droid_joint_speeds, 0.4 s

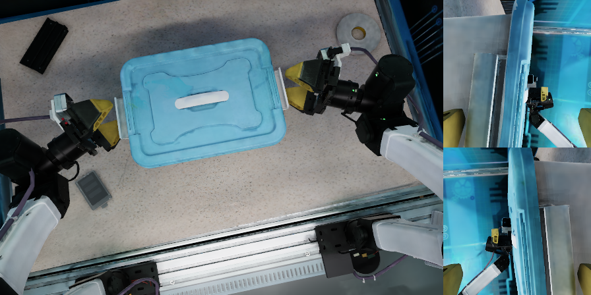R joints -3 91 38 34 -66 75, 363 -173 189, 44 89 -12, -8 -9 -99, 86. L joints 8 92 38 36 68 -76, 368 199 185, 48 -87 -12, 12 -8 99, 86. Camera 172 13 761, 15 -3 -99, -20 -98 0

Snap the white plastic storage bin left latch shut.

[0.02, -0.06, 0.02, -0.06, 0.03, 0.02, 0.07, -0.02, -0.05, 0.01, -0.03, -0.02, -0.02, 0.07]
